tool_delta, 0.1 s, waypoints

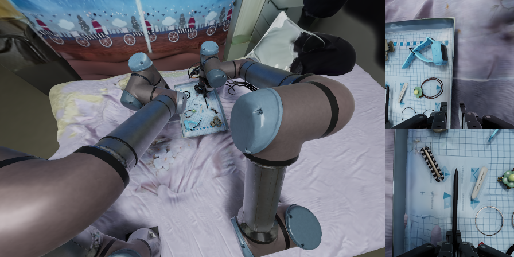R 72 726 556, 0 100 -1, -98 0 -19, 6. L -101 658 429, 28 96 4, -94 29 -20, 19. Camera 785, 0 91 41, 100 0 0

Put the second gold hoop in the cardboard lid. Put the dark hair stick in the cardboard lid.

R500501504500500499513 L499499495500500500499
